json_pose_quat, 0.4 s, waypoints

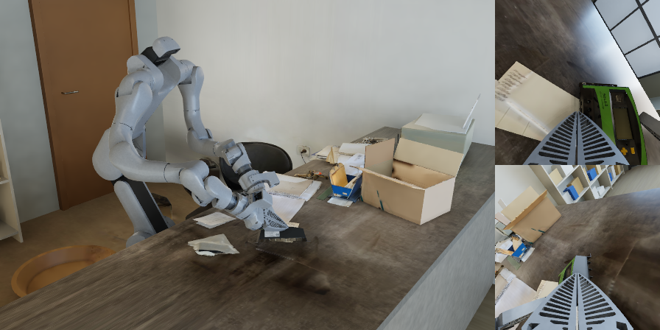R 607 -275 106, 55 61 -57, 33 -79 -52, 0. L 560 -168 42, 65 -32 -69, 31 -72 62, 0. Camera 987 -1664 856, -33 88 -34, 94 35 0
{"right": {"position": [0.607, -0.275, 0.106], "rotation": [0.319, -0.884, -0.065, -0.337], "gripper": 0.000}, "left": {"position": [0.560, -0.168, 0.042], "rotation": [0.268, 0.881, 0.264, 0.287], "gripper": 0.000}}

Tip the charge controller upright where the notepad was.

{"right": {"position": [0.588, -0.241, 0.118], "rotation": [0.328, -0.883, -0.066, -0.329]}, "left": {"position": [0.558, -0.164, 0.047], "rotation": [0.270, 0.881, 0.262, 0.287]}}
